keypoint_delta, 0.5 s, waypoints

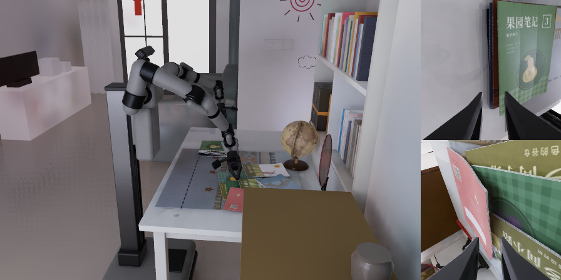R 128 782 1623, 14 59 -80, 14 79 60, 21. L 74 717 2260, 7 84 -53, -11 -52 -84, 22. Camera 845, 0 34 94, 100 0 0

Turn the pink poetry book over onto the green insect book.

R510513475502495497503502502 L500500500499498496501502504
